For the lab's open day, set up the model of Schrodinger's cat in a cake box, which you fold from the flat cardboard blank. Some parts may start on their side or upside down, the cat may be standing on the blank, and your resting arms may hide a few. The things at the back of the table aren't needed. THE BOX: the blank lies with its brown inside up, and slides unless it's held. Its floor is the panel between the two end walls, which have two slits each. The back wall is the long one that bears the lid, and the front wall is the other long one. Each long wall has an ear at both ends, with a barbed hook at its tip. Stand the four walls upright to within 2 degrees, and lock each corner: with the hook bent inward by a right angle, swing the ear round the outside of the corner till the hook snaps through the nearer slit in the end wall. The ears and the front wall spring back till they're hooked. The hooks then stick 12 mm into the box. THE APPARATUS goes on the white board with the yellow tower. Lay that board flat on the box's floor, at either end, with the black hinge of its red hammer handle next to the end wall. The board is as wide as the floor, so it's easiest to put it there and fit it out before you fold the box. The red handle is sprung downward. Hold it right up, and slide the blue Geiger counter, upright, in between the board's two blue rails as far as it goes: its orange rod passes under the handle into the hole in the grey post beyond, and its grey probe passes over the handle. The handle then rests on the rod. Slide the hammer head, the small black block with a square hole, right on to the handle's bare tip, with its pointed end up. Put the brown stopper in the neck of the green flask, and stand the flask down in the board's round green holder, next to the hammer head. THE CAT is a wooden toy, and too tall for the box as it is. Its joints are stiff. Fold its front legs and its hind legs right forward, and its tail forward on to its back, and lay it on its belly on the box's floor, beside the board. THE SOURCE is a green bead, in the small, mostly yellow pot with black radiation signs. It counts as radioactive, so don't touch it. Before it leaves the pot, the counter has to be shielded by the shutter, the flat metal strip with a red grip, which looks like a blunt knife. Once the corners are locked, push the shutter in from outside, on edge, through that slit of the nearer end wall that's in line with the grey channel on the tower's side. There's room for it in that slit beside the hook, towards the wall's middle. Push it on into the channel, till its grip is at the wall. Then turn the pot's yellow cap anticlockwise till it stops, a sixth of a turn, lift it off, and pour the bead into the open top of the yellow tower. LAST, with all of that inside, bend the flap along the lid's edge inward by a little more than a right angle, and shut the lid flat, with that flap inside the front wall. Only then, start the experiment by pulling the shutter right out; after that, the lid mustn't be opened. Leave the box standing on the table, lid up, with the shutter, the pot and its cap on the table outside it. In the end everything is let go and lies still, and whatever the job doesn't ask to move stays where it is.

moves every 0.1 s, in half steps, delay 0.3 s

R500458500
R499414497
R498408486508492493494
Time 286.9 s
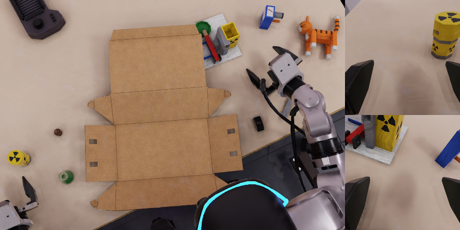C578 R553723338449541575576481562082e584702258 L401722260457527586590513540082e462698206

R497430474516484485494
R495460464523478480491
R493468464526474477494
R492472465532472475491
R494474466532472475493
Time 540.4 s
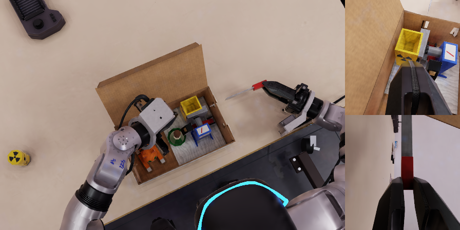C578 R551715319411503546498400503013e591694262 L501707299563559551563499422000e455684236

R489500495
R491500496
R491500496
R491500496
R493498497
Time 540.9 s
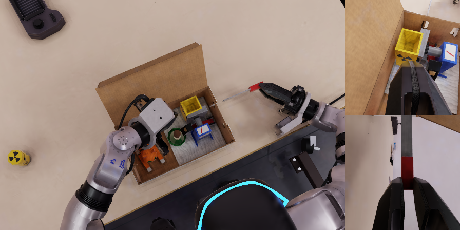C578 R549716318411502545499400501013e590695262 L501707299563559551563499422000e455684236

R496498498
hold
hold
hold
hold
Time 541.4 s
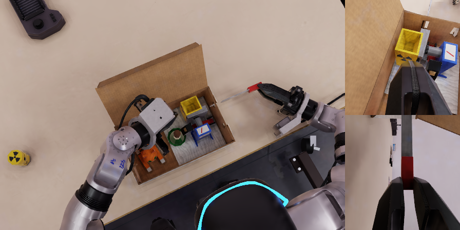C578 R548716318410501544499400500013e590695262 L501707299563559551563499422000e455685236

L505514503
L510526507502498501500
L512532508
L505522504
L505518504
L509516504502500501500
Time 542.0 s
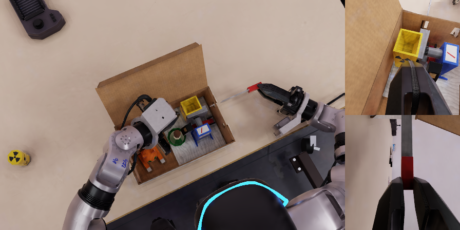C578 R548716318410501544499400500013e590695262 L502709299563558551563499422000e456686237

L511518505
L507516503
L509512504
L512508503
L512506503
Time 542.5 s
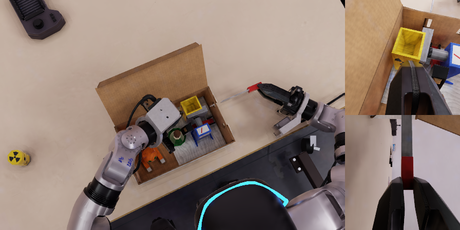C578 R548716318410501544499400500013e590695262 L504712301563558552563500422000e458688237

L511504501
L507504499
L505502498
L505502498
L505502498
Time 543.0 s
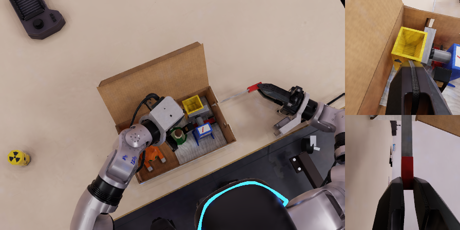C578 R548716318410501544499400500013e590695262 L505713302562558552564500423000e459689238

L505502498
L504500497
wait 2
R495498497497500496490
R489496495495500496490
R485490495494500499490
R490490498
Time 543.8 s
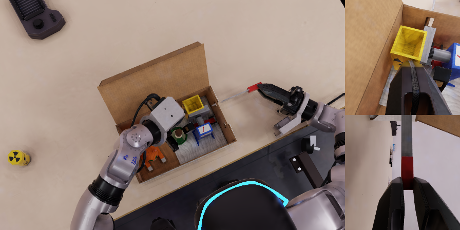C578 R548716318410502544498400501013e590695262 L506713302562559552564501423000e459689239

R496492500
R500494500
R500496500
R502496501
hold
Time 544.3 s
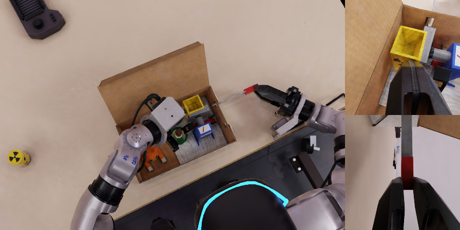C578 R546716317410505544497400504013e590696260 L506713302562559552564501423000e459689239

hold
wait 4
R493500497
R486500493
R477498492
R476498491
